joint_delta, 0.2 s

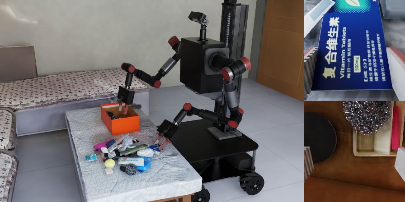R joints 139 -97 -100 -74 4 109 1, 480 -183 101, 24 6 -97, 23 -97 0, 69. L joints -67 -100 144 -104 67 75 -66, 376 217 17, 72 19 -67, 26 -97 0, 51. Camera 943 1677 869, -32 -88 -34, -94 34 0

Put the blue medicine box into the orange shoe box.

R500500500500500500500499 L500500500500500500500493
